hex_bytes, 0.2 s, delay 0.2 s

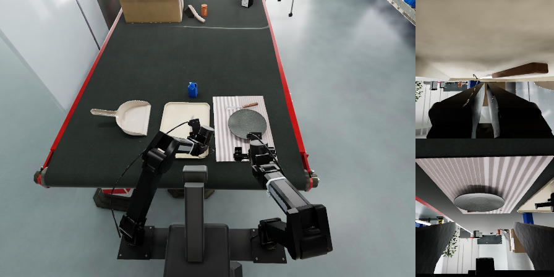R 173 820 514, 0 61 79, -100 -1 1, 84. L -81 947 701, -21 54 82, -97 1 -25, 0. Camera 971, -2 82 57, 100 2 0

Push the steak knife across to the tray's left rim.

8008008008008008000007DF8A18338027F57F6FFF
